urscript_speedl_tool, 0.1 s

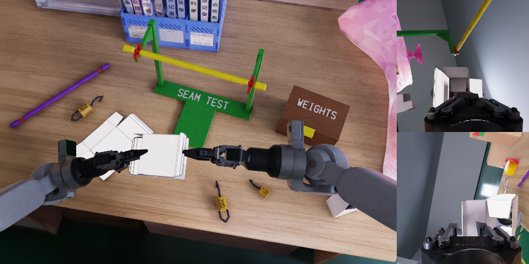R -22 877 320, -100 -5 9, -3 97 23, 33. L -121 949 350, 88 -46 11, -44 -88 -17, 2. Camera 1163, 0 92 39, 100 0 0

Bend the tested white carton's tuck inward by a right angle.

speedl(in_tool([0.000, -0.001, 0.000, -0.70, 0.00, 0.00]), a=5) # right
rq_move(171) # right
speedl(in_tool([0.000, 0.000, 0.000, 0.00, 0.00, 0.00]), a=5) # left
rq_move(254) # left
